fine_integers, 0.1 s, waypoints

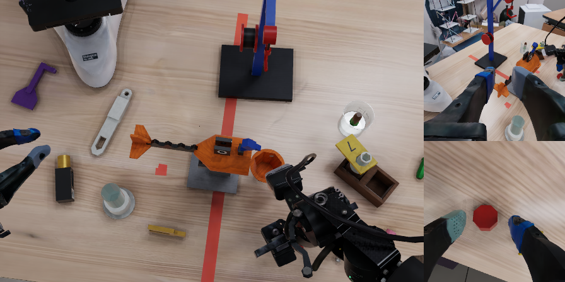R 205 -137 25, 1 1 -100, 54 -84 0, 48. L 239 217 270, 64 -76 -10, -76 -64 0, 17. Camera 56 -18 910, 31 4 -95, 12 -99 0
20522,-13684,2477,-30124,-8794,-228,4764,23937,21732,26958,18039,-8357,16240,1712

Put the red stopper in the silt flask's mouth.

20444,-13507,1793,-30134,-8602,-318,4868,24001,21737,26968,17994,-8441,16305,1818
